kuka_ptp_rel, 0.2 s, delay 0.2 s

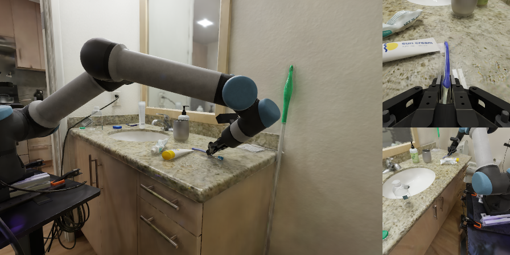R joints -268 -30 43 -59 -58 209, 292 -669 23, 51 60 -61, 76 -65 0, 12. Camera -440 -732 230, 97 20 -15, 21 -98 3

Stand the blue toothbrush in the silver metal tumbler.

PTP_REL {A1 0.54, A2 -2.40, A3 0.58, A4 -0.06, A5 -0.55, A6 0.94}
GRIP(0.1)
